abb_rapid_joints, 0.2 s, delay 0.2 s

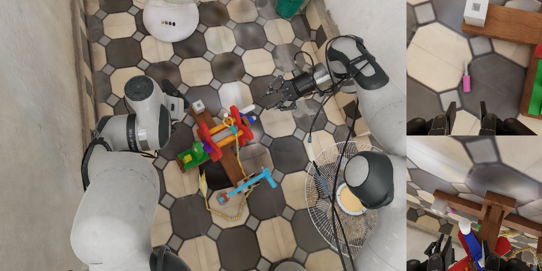R joints -30 55 8 -70 42 86 23, 637 -272 142, -13 86 -49, -89 -32 -33, 44. L joints 9 25 -17 -114 1 145 54, 633 118 123, 9 -12 -99, -87 -49 -2, 35. Camera 308 115 1003, 27 -14 -95, -21 -97 8
T_ROB_R: MoveAbsJ [-29.7,55.1,7.5,-70.3,42.3,85.7,22.8], vmax, fine, tool0;
T_ROB_R: g_MoveTo 43.7;
T_ROB_L: MoveAbsJ [9.2,25.4,-16.8,-114.0,1.4,144.5,53.7], vmax, fine, tool0;
T_ROB_L: g_MoveTo 35.0;

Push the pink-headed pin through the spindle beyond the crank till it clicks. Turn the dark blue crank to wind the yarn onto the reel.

T_ROB_R: MoveAbsJ [-28.7,59.9,7.1,-62.5,42.5,83.1,29.7], vmax, fine, tool0;
T_ROB_R: g_MoveTo 44.1;
T_ROB_L: MoveAbsJ [14.2,32.1,-19.9,-113.4,-4.3,151.8,60.9], vmax, fine, tool0;
T_ROB_L: g_MoveTo 35.6;
